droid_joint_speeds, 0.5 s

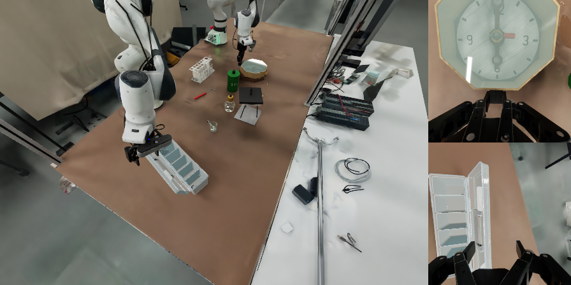R joints 3 14 -48 -112 -3 129 -23, 438 -962 248, -8 -24 -97, -29 -92 26, 80. L joints -27 19 -18 -130 11 147 -60, 381 141 76, 0 0 -100, 12 -99 0, 27. Camera 852 -1125 857, -29 49 -82, 88 48 -2

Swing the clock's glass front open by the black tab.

[0.00, 0.00, 0.00, 0.00, 0.00, 0.00, 0.00, 0.09, 0.01, -0.12, -0.01, 0.01, -0.02, -0.10, 0.02, 1.00]
